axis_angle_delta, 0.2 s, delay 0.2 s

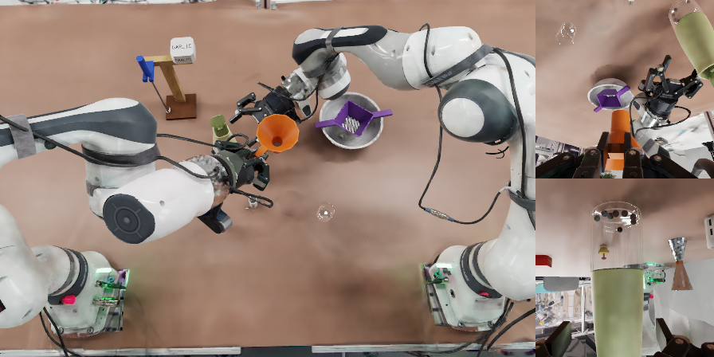R 373 89 148, -56 80 -23, -82 -57 0, 84. L 209 28 377, 53 -45 -72, 64 77 -1, 16. Camera -82 9 1055, 33 0 -94, -1 -100 -1

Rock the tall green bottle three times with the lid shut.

right position: -0.3 0.4 -0.1; rotation: 0.92 0.04 0.40 0.1; gripper: 8.4
left position: -2.9 -5.3 -3.0; rotation: -0.05 -0.11 -0.99 6.1; gripper: 0.0
